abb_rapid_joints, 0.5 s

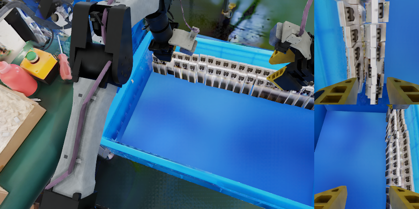R joints 4 127 95 -54 -45 -84, 422 -85 251, 0 71 -71, 100 -1 -1, 46. L joints -1 158 130 -58 8 93, 528 201 117, 8 -13 -99, -99 7 -9, 31. Camera 56 14 745, 40 25 -88, 28 -95 -14
T_ROB_R: MoveAbsJ [3.7,127.4,94.9,-54.0,-44.9,-84.1], vmax, fine, tool0;
T_ROB_R: g_MoveTo 45.6;
T_ROB_L: MoveAbsJ [-1.0,157.7,130.3,-58.0,7.7,93.1], vmax, fine, tool0;
T_ROB_L: g_MoveTo 31.5;

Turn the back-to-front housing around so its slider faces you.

T_ROB_R: g_MoveTo 45.9;
T_ROB_L: MoveAbsJ [-0.8,157.7,130.5,-58.0,6.1,92.9], vmax, fine, tool0;
